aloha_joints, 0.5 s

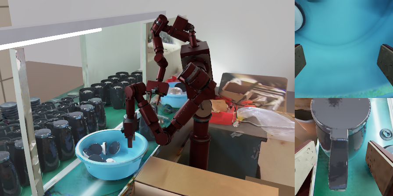R joints 36 106 -30 -105 53 26 79, 259 39 217, 17 62 -77, 96 -26 1, 51. L joints 40 79 -69 -109 -31 140 -36, 329 424 134, -1 2 -100, 1 -100 -2, 74. Camera 63 1705 859, 13 -93 -34, -99 -14 0
[0.706, 1.384, -1.212, -1.905, -0.549, 2.443, -0.625, 1.00, 0.631, 1.856, -0.516, -1.836, 0.932, 0.459, 1.377, 0.69]

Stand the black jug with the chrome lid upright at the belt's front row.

[0.706, 1.384, -1.212, -1.905, -0.549, 2.443, -0.625, 0.99, 0.493, 1.866, -0.507, -1.780, 0.910, 0.533, 1.310, 0.66]
